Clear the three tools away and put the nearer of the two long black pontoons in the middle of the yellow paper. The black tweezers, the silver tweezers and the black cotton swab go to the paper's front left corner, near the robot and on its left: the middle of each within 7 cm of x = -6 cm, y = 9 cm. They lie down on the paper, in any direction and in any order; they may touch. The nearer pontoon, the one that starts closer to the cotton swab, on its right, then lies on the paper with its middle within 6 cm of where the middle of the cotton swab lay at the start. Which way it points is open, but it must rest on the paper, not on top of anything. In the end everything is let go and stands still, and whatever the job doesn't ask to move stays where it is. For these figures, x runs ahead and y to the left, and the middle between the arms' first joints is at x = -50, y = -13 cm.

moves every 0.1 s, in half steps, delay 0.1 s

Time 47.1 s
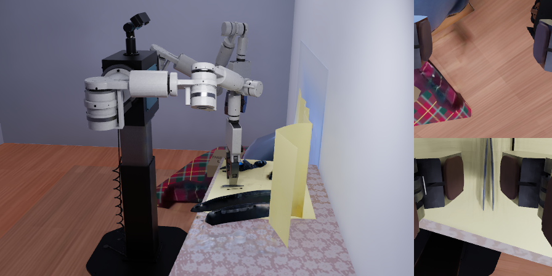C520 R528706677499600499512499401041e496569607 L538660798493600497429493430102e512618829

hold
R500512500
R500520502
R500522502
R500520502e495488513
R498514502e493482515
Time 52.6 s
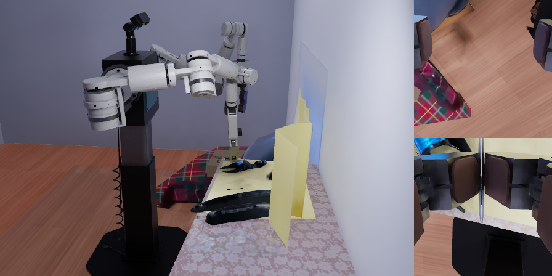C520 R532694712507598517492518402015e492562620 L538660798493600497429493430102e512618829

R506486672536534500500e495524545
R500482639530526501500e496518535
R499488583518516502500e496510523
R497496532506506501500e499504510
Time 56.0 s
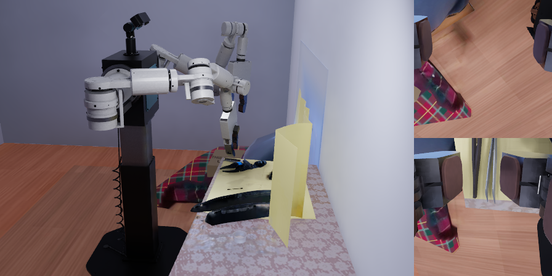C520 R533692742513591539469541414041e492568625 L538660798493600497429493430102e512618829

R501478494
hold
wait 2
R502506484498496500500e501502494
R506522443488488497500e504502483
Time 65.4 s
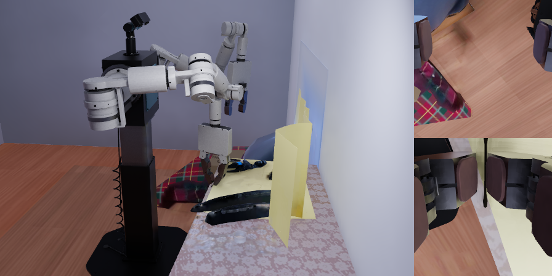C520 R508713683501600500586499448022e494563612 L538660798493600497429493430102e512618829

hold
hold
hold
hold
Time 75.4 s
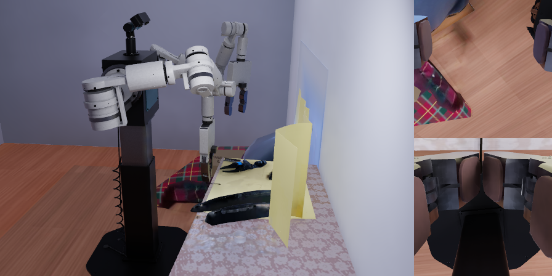C520 R499710685499600499476499403020e491557614 L538660798493600497429493430102e512618829

hold
hold
hold
hold
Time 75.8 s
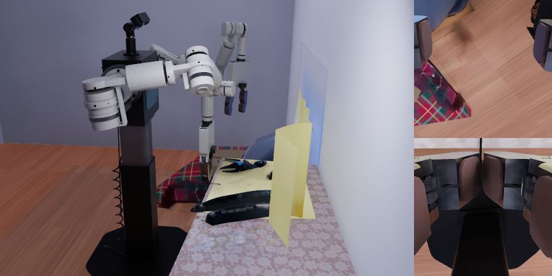C520 R499710685499600499477499403021e491557614 L538660798493600497429493430102e512618829

hold
hold
hold
hold
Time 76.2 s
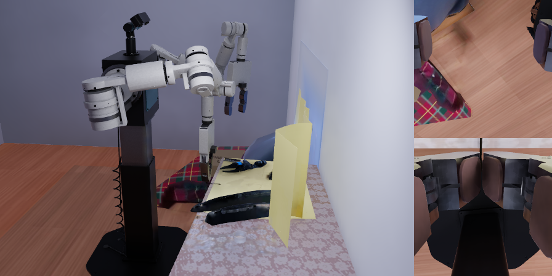C520 R499710685499600499477499403022e491557614 L538660798493600497429493430102e512618829

hold
hold
hold
hold
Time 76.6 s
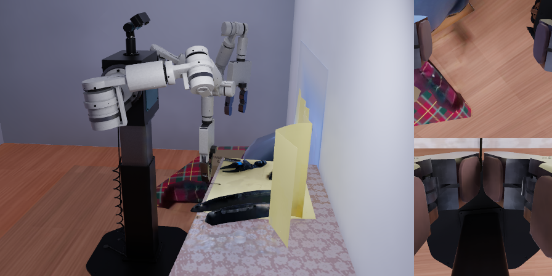C520 R499710685499600499477499403022e491557614 L538660798493600497429493430102e512618829

hold
hold
hold
hold
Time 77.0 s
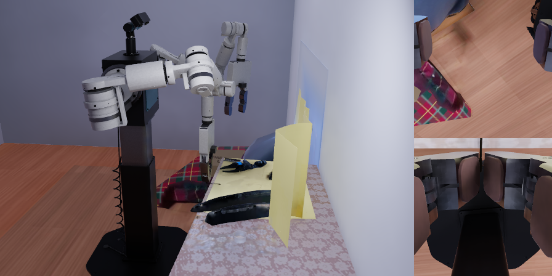C520 R499710685499600499477499403021e491557614 L538660798493600497429493430102e512618829

hold
hold
hold
hold
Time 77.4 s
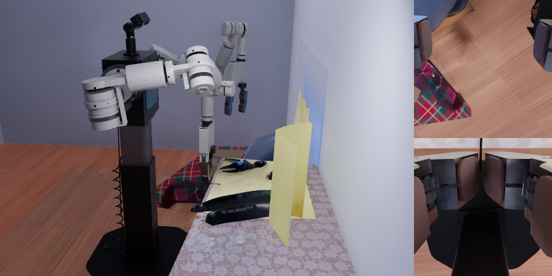C520 R499710685499600499477499403021e491557614 L538660798493600497429493430102e512618829

hold
hold
hold
hold
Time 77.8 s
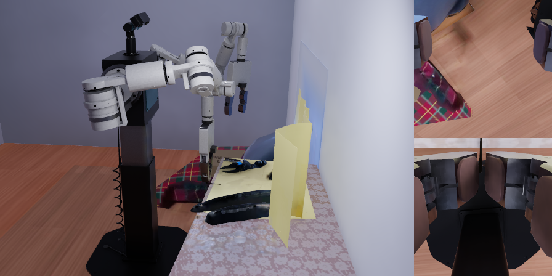C520 R499710685499600499477499403021e491557614 L538660798493600497429493430102e512618829

hold
hold
hold
hold
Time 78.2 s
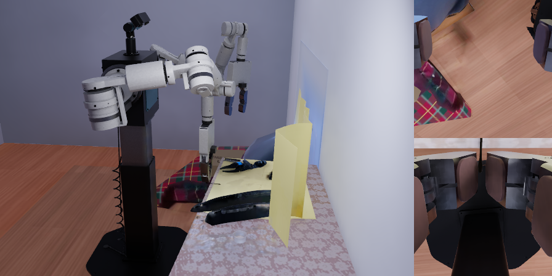C520 R499710685499600499477499403022e491557614 L538660798493600497429493430102e512618829

hold
hold
hold
hold
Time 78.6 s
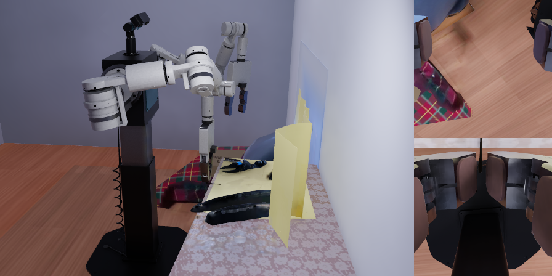C520 R499710685499600499477499403022e491557614 L538660798493600497429493430102e512618829

hold
hold
hold
hold
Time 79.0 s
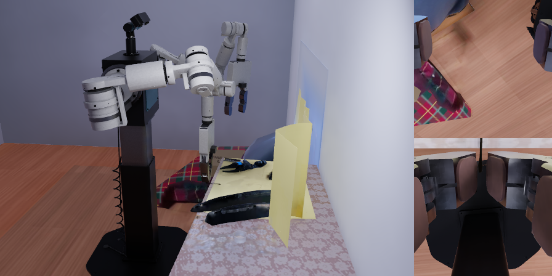C520 R499710685499600499477499403022e491557614 L538660798493600497429493430102e512618829

hold
hold
hold
hold
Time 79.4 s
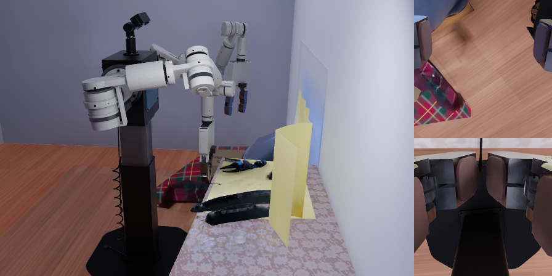C520 R499710685499600499477499403021e491557614 L538660798493600497429493430102e512618829

hold
hold
hold
hold
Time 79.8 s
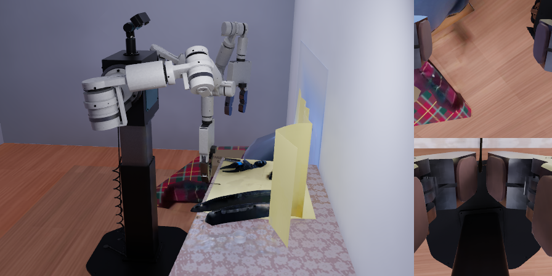C520 R499710685499600499477499403022e491557614 L538660798493600497429493430102e512618829

hold
hold
hold
hold
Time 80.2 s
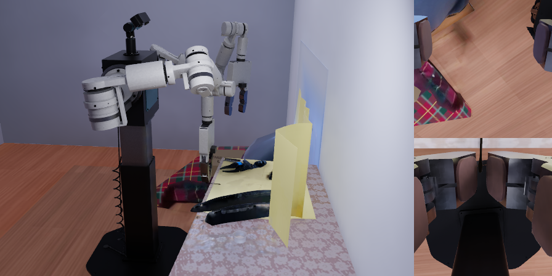C520 R499710685499600499477499403021e491557614 L538660798493600497429493430102e512618829

hold
hold
R496504502500500500521
R494510503500502500520
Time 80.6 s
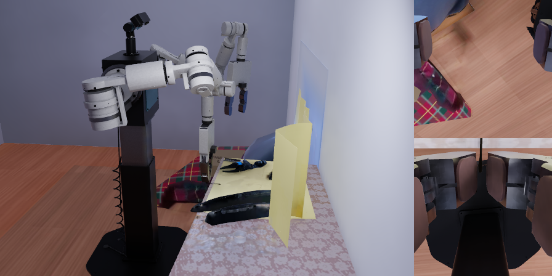C520 R499710685499600499477499403036e491557614 L538660798493600497429493430102e512618829

R494508503500502500506
R498508500
R500510500
R500512500500500500505
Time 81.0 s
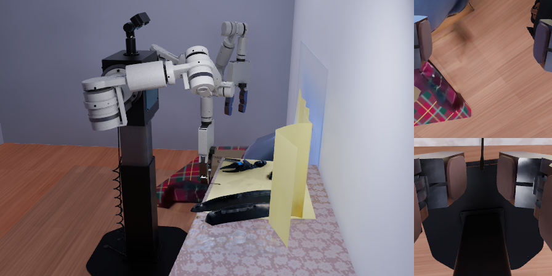C520 R498711685499600499476499403040e491558615 L538660798493600497429493430102e512618829

R498510500e508518495
R500508500e507518493
R498508502
R498508500
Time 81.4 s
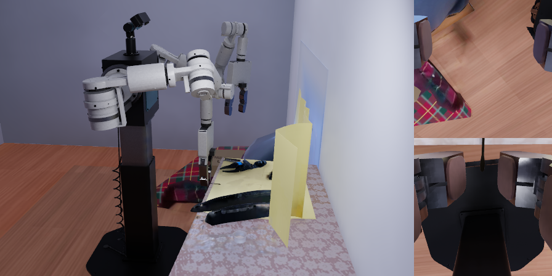C520 R498713685499600499476499403041e492561615 L538660798493600497429493430102e512618829

R498508500
R500506500
R500506500
R500506500
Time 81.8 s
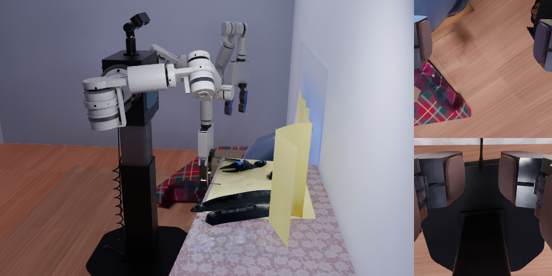C520 R498715685499600499476499403043e493562615 L538660798493600497429493430102e512618829

R500504500
R500504500
R500506500500500500506e505514493
R500506500e507516493
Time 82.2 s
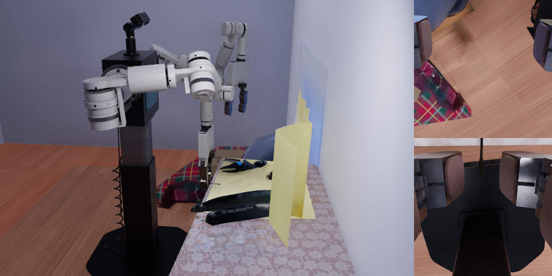C520 R498716685499600499476499403043e493563615 L538660798493600497429493430102e512618829

R496504502
R500504500
R500506500
R500506500
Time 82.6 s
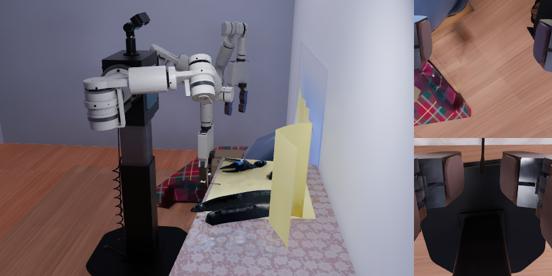C520 R498717686499600499476499403043e494564615 L538660798493600497429493430102e512618829

hold
R500500500500500500505
hold
hold
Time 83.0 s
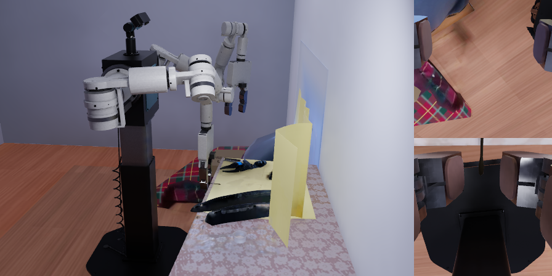C520 R498717685499600499476499403040e494565615 L538660798493600497429493430102e512618829

hold
R500500500500500500505
hold
hold
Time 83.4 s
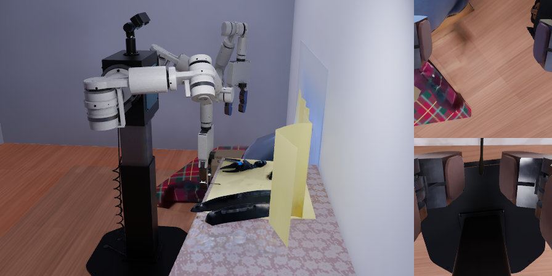C520 R498717685499600499476499403038e494565615 L538660798493600497429493430102e512618829

hold
hold
hold
hold
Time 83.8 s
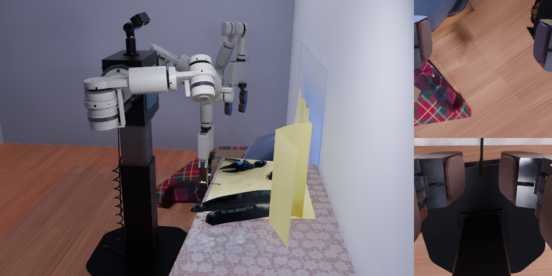C520 R498717685499600499476499403039e494565615 L538660798493600497429493430102e512618829

R498500500500500500505
hold
hold
hold
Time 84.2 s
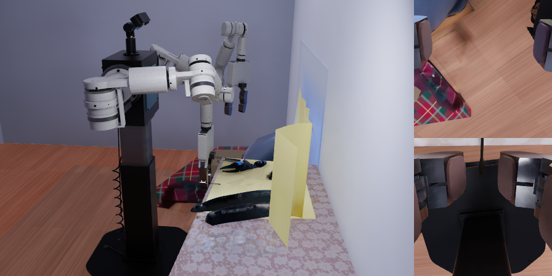C520 R498717685499600499476499403038e494565615 L538660798493600497429493430102e512618829

R500500500500500500505
hold
hold
hold
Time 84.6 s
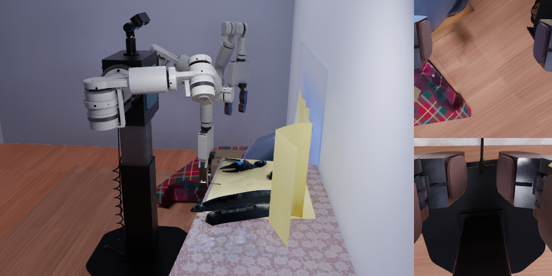C520 R498717685499600499476499403040e494565615 L538660798493600497429493430102e512618829

hold
hold
hold
R500500500500500500506
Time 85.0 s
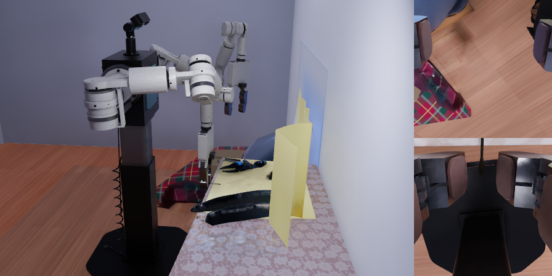C520 R498717685499600499476499403041e494565615 L538660798493600497429493430102e512618829

hold
hold
hold
R500500500500500500505
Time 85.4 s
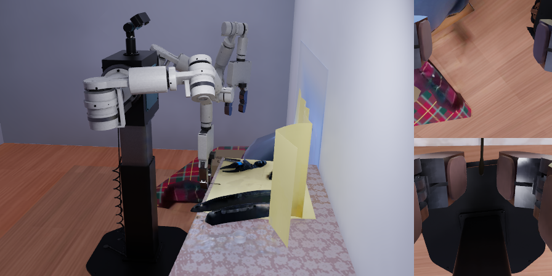C520 R498717685499600499476499403043e494565615 L538660798493600497429493430102e512618829

hold
hold
hold
hold
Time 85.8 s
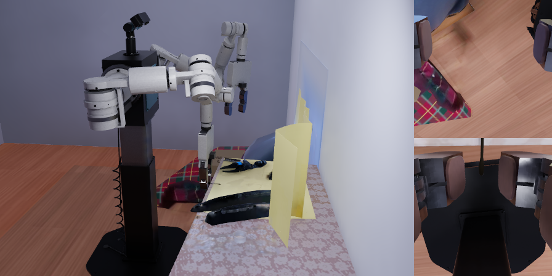C520 R498717685499600499476499403043e494565615 L538660798493600497429493430102e512618829

hold
hold
R500500500500500500505
hold
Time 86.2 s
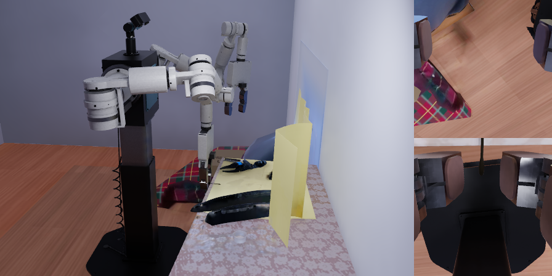C520 R498717685499600499476499403043e494565615 L538660798493600497429493430102e512618829

hold
hold
hold
hold
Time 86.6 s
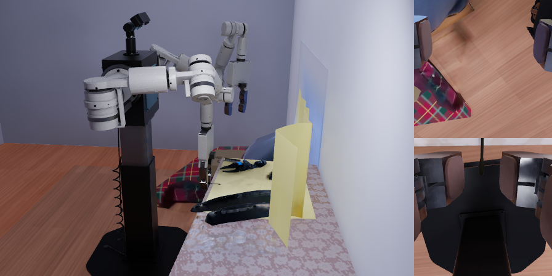C520 R498717685499600499476499403041e494565615 L538660798493600497429493430102e512618829

hold
R500500500500500500506
hold
hold
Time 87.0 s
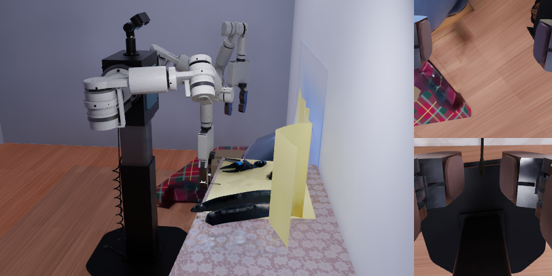C520 R498717685499600499476499403041e494565615 L538660798493600497429493430102e512618829

hold
hold
hold
hold
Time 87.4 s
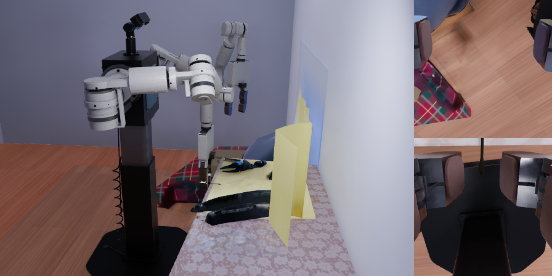C520 R498717685499600499476499403039e494565615 L538660798493600497429493430102e512618829

hold
hold
hold
hold
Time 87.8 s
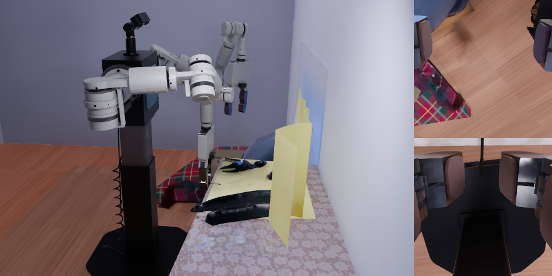C520 R498717685499600499476499403040e494565615 L538660798493600497429493430102e512618829

R500500500500500500505
hold
hold
hold
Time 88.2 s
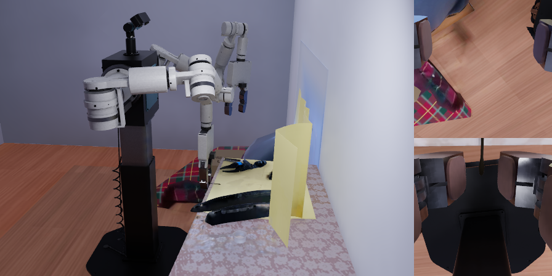C520 R498717685499600499476499403039e494565615 L538660798493600497429493430102e512618829

R500502500500500500505
hold
hold
hold
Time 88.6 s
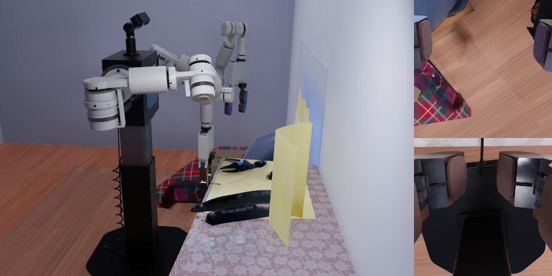C520 R498717685499600499476499403040e494565615 L538660798493600497429493430102e512618829

hold
hold
hold
hold
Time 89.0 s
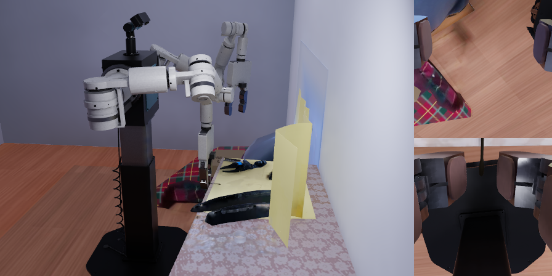C520 R498717685499600499476499403040e494565615 L538660798493600497429493430102e512618829

hold
hold
R502500500500500500514
R504500498500500500518
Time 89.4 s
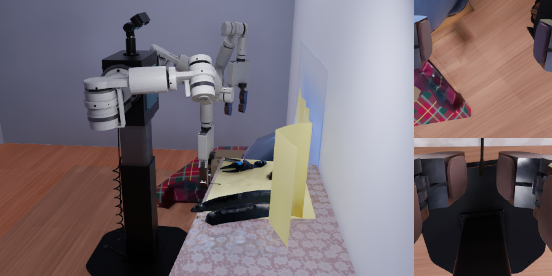C520 R498717685499600499476499403044e494565615 L538660798493600497429493430102e512618829

hold
hold
hold
hold
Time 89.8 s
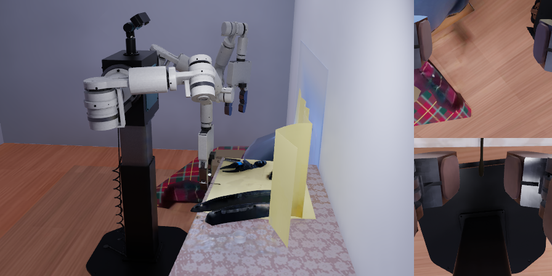C520 R498717685499600499476499403053e494565614 L538660798493600497429493430102e512618829

hold
hold
hold
R500500500500500500505
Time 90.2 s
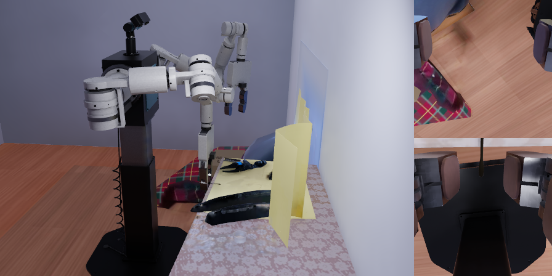C520 R498717685499600499476499403056e494565614 L538660798493600497429493430102e512618829

hold
hold
hold
hold
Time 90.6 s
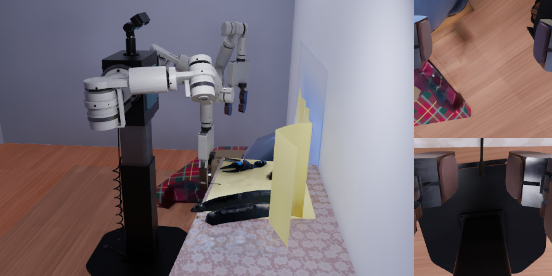C520 R498717685499600499476499403055e494565614 L538660798493600497429493430102e512618829

hold
hold
R500500500500500500505
hold
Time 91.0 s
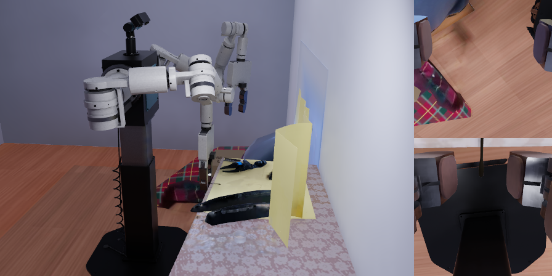C520 R498717685499600499476499403055e494565614 L538660798493600497429493430102e512618829

hold
R500500500500498500505
hold
hold
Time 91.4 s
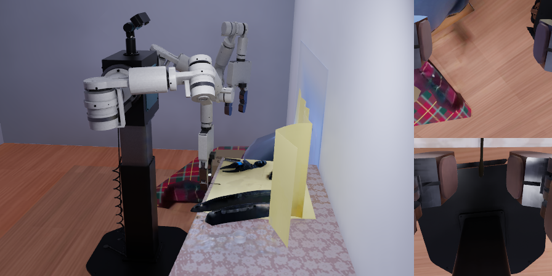C520 R498717685499600499476499403051e494565614 L538660798493600497429493430102e512618829

hold
hold
hold
hold
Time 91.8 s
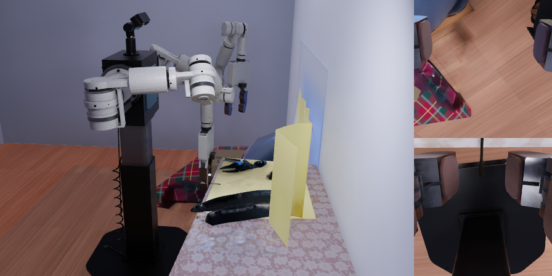C520 R498717685499600499476499403050e494565614 L538660798493600497429493430102e512618829

R500500500500500500505
hold
hold
hold
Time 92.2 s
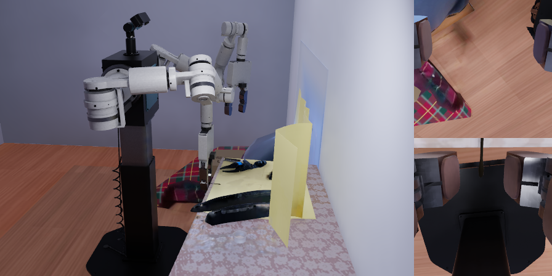C520 R498717685499600499476499403051e494565614 L538660798493600497429493430102e512618829

hold
hold
hold
R500500500500500500506
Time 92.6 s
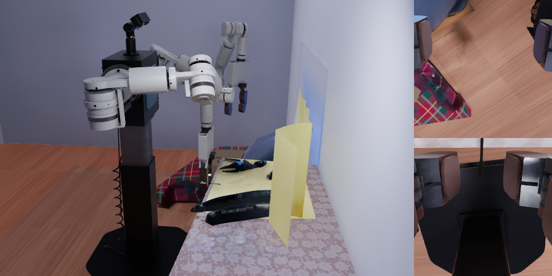C520 R498717685499600499476499403052e494565614 L538660798493600497429493430102e512618829

hold
hold
hold
hold
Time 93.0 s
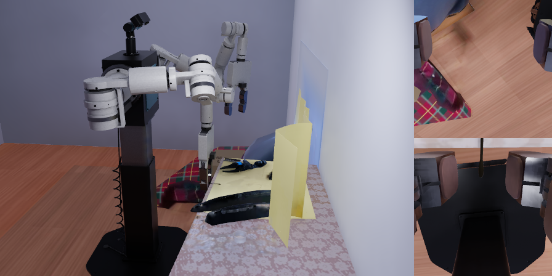C520 R498717685499600499476499403055e494565614 L538660798493600497429493430102e512618829

hold
hold
R500500500500500500505
hold
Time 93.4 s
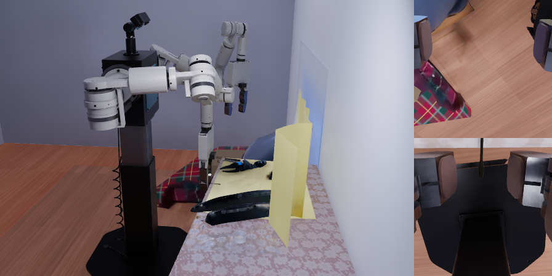C520 R498717685499600499476499403056e494565614 L538660798493600497429493430102e512618829

hold
hold
hold
hold
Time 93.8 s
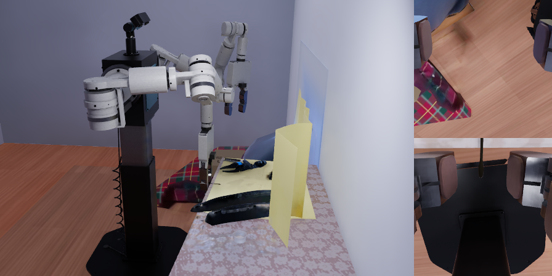C520 R498717685499600499476499403053e494565614 L538660798493600497429493430102e512618829

hold
hold
hold
hold
